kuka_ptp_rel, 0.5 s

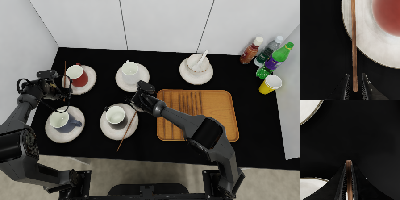R joints 55 122 -93 -13 52 82, 330 39 43, 32 9 -94, -37 -90 -21, 5. L joints 13 96 -64 1 41 3, 375 407 62, 34 6 -94, 18 -98 0, 15. Camera -25 -16 832, 44 0 -90, 0 -100 0

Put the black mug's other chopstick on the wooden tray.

R: PTP_REL {A1 -6.89, A2 -1.67, A3 1.46, A4 1.80, A5 1.29, A6 -16.26}
R: GRIP(0.0)
L: GRIP(16.2)
